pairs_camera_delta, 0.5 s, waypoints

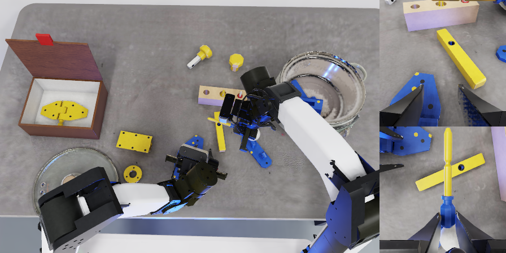R 137 3 847, -20 26 94, 31 -90 31, 15. L 36 68 892, 27 -52 81, 94 31 -12, 36. Camera 882, 1 -41 -91

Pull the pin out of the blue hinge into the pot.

R: position x=+75 y=-107 z=-27 rotation rx=+7.6 ry=-5.4 rz=-12.5 grip=-15 | L: position x=+58 y=-122 z=+10 rotation rx=+1.4 ry=-3.7 rz=-10.5 grip=-11
